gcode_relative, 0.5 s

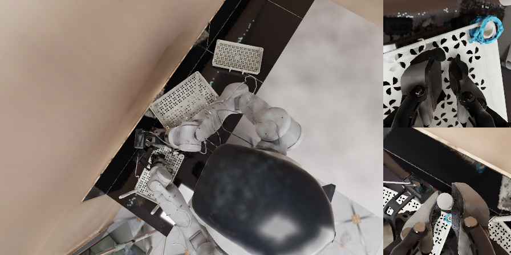R 438 -32 312, 75 32 -58, 39 -92 -1, 10. L 397 9 56, 37 -38 -85, -24 -92 31, 4. Camera 210 -18 1196, 8 -16 -98, -91 -42 0

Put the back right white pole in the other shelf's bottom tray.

T1 G91 G1 X3.4 Y-3.3 Z13.1 A-3.6 B-2.7 C5.5 S0.0
T2 G91 G1 X0.0 Y0.1 Z-0.2 A0.0 B0.1 C0.0 S4.2
